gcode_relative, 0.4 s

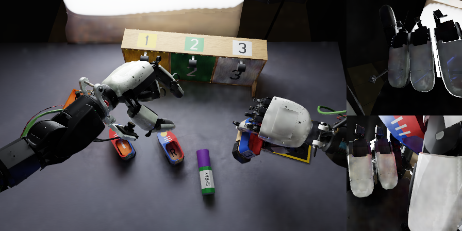R 397 -129 114, -22 55 -81, -40 -81 -44, 42, tips 39 104 69, 43 38 74, 22 73 5, 37 71 -9, 48 71 -25. L 416 55 212, -22 -97 -12, 97 -22 5, 54, tips 43 -112 72, 43 -32 76, 22 -72 11, 34 -72 -3, 47 -70 -18. Camera 173 51 726, 40 1 -92, 2 -100 0

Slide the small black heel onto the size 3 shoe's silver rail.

T1 G91 G1 X-19.1 Y-2.0 Z-35.9 A-14.0 B-1.8 C6.9 S24.2
T2 G91 G1 X-15.5 Y24.9 Z-13.4 A3.7 B14.4 C-6.5 S60.2
